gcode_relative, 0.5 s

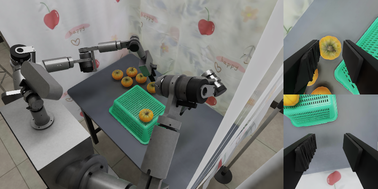R 499 -187 236, 4 21 -98, 99 -15 1, 47. L 628 151 131, 23 -30 -92, -79 -62 0, 37. Camera -75 -477 1065, 45 47 -76, 72 -69 0

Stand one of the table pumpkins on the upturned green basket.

T1 G91 G1 X0.0 Y0.0 Z0.0 A0.0 B0.0 C0.0 S46.2
T2 G91 G1 X0.4 Y0.6 Z-15.5 A0.2 B0.1 C19.5 S36.8
